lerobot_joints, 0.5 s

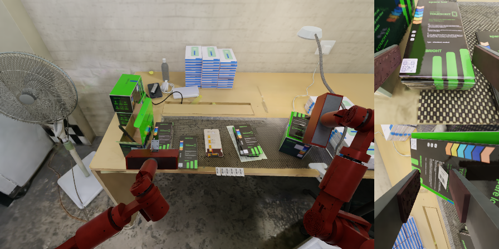R joints 135 -96 -69 -100 -21 94 84, 602 -459 140, 65 -28 -71, -64 29 -71, 30. L joints -97 -104 154 -95 49 83 -58, 557 115 56, 83 0 -56, 0 -100 0, 78. Torso joints 589. Base. Head 0 45. Camera 111 1 629, 71 0 -71, 0 -100 -1
{"right_j1.pos": 135.0, "right_j2.pos": -95.7, "right_j3.pos": -69.3, "right_j4.pos": -99.9, "right_j5.pos": -21.5, "right_j6.pos": 93.7, "right_j7.pos": 84.3, "right_grip.pos": 32, "left_j1.pos": -96.8, "left_j2.pos": -104.5, "left_j3.pos": 153.8, "left_j4.pos": -95.3, "left_j5.pos": 49.2, "left_j6.pos": 82.6, "left_j7.pos": -58.1, "left_grip.pos": 83, "t1.pos": 589.3, "forward.pos": 0.0, "left.pos": 0.0, "turn_left.pos": 0.0, "pan.pos": 0.0, "tilt.pos": 45.0}

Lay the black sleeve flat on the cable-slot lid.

{"right_j1.pos": 133.2, "right_j2.pos": -96.0, "right_j3.pos": -72.7, "right_j4.pos": -108.4, "right_j5.pos": -21.9, "right_j6.pos": 101.4, "right_j7.pos": 84.8, "right_grip.pos": 31, "left_j1.pos": -98.5, "left_j2.pos": -110.0, "left_j3.pos": 156.1, "left_j4.pos": -94.7, "left_j5.pos": 50.0, "left_j6.pos": 88.0, "left_j7.pos": -56.1, "left_grip.pos": 40, "t1.pos": 589.3, "forward.pos": 0.0, "left.pos": 0.0, "turn_left.pos": 0.0, "pan.pos": 0.0, "tilt.pos": 44.9}
